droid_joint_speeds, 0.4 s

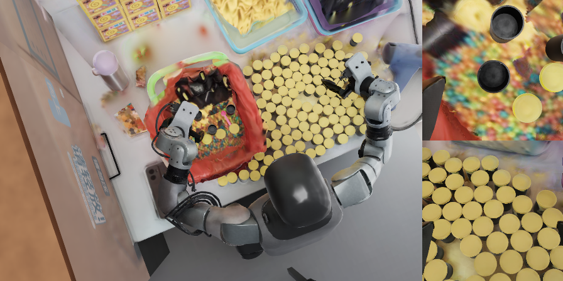R joints -30 -44 -30 -20 -10 77 80, 304 -270 170, 71 34 -62, 38 -92 -8, 82. L joints -55 55 -21 -12 0 83 -73, 306 169 104, 26 -37 -89, -74 -67 6, 82. Camera 84 178 1325, 13 -5 -99, -34 -94 0

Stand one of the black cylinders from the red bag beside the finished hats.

[0.00, 0.00, 0.00, 0.00, 0.00, 0.00, 0.00, 0.00, -0.06, 0.02, -0.08, 0.03, -0.01, 0.00, 0.02, 0.00]
